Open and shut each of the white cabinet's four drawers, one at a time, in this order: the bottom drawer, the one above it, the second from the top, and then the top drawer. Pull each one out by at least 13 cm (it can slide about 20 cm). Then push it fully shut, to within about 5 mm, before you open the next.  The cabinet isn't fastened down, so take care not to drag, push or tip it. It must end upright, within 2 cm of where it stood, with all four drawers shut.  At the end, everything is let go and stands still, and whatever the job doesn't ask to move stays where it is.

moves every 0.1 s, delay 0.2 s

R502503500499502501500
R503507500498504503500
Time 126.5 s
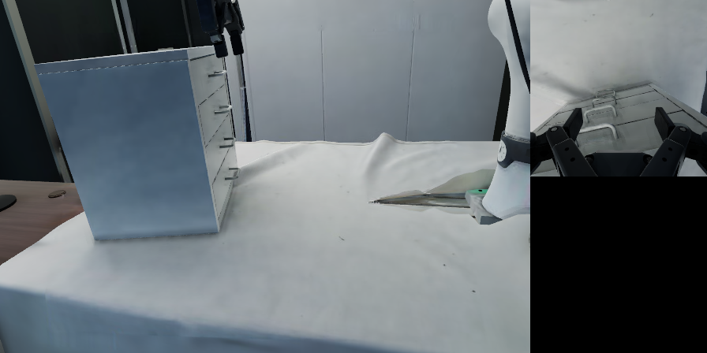C522 R484505426511599495528501596088e590417392

R506516501495509506489
R509522501493513509489
R509530503491516511480
R507534503490517513488
R505536504490518513478
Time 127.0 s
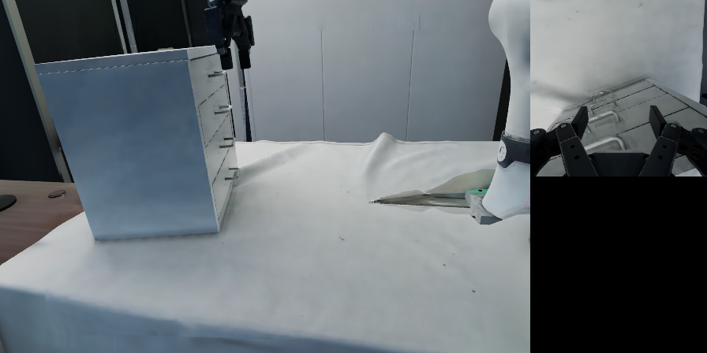C522 R487514427498599486545514588076e595416393

R504535505490518513487
R501534505491518513478
R500534506491518513485
R499534506491518513477
R497535507490518514483
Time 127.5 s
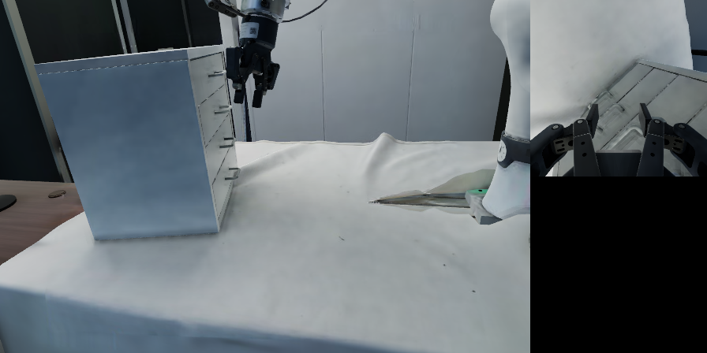C522 R489532430469592475565540564048e597415395

R496535508490518514485
R495535508490519513494
R494535508491519513495
R493534508491518514500
R492533507491518514500
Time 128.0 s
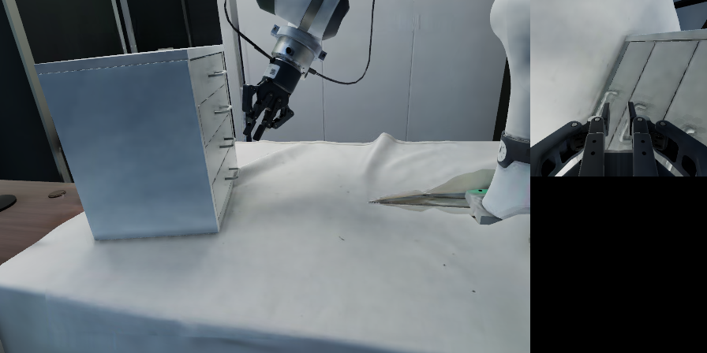C522 R488550434441577475570564531025e586419395

R492534509491518513500
R492528506493515511500
R492522503495512509500
R493512502497508506500
R495507501498505503500
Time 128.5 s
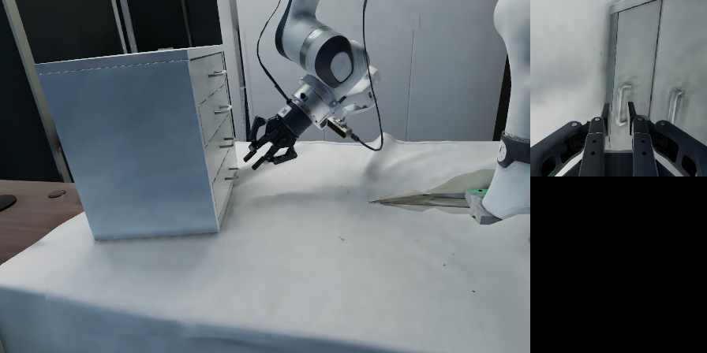C522 R484565437421559485560580501025e570426396

R497502500
hold
hold
hold
hold
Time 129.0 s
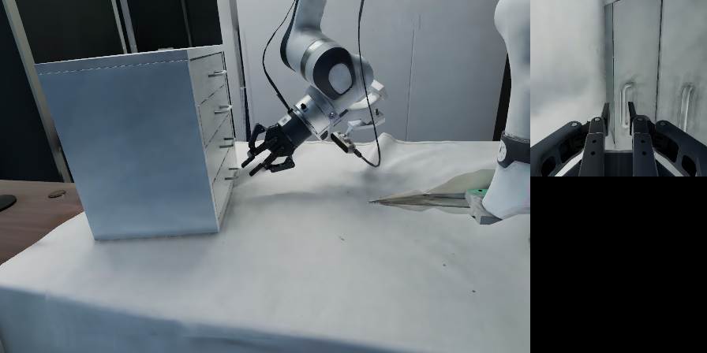C522 R483567437419557488558582497025e566429396

R492504501
R484509503
R482511503500499500487
R486509501500499500487
R494502501500500501481
R498500501500501500491
R501501500500500500488
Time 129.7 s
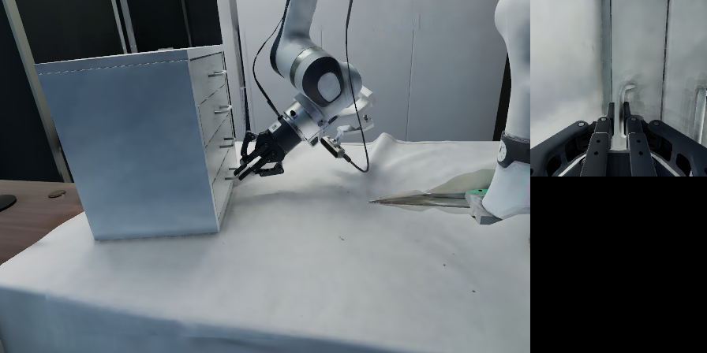C522 R477570438419557487557582497012e561432396

R502502500500500500493
R510502500500500500493
R517502499500500500493
R534502498
R545502498
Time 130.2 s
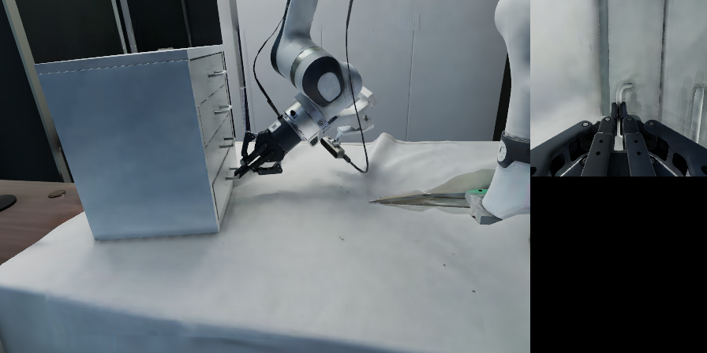C522 R479570438418556487557582497007e563431397

R555502497
R558501496
R552501497
R545501497
R529501497
